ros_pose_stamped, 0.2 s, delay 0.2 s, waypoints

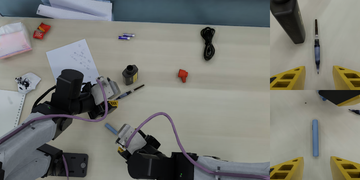R 79 12 50, 44 61 -66, 81 -58 1, 34. L 212 70 50, 37 -66 -66, -87 -50 1, 35. Camera 14 -15 796, 29 2 -96, 5 -100 0
right_pose: {position: {x: 0.0792, y: 0.0124, z: 0.0502}, orientation: {x: -0.809, y: -0.418, z: -0.369, w: 0.185}}
right_gripper: {position: 0.0343}
left_pose: {position: {x: 0.2124, y: 0.0701, z: 0.0502}, orientation: {x: 0.788, y: -0.455, z: 0.355, w: 0.213}}
left_gripper: {position: 0.0354}

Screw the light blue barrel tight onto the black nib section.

right_pose: {position: {x: 0.0922, y: 0.0329, z: 0.0333}, orientation: {x: -0.809, y: -0.419, z: -0.369, w: 0.185}}
right_gripper: {position: 0.0336}
left_pose: {position: {x: 0.2133, y: 0.0707, z: 0.0502}, orientation: {x: 0.791, y: -0.451, z: 0.357, w: 0.209}}
left_gripper: {position: 0.0342}
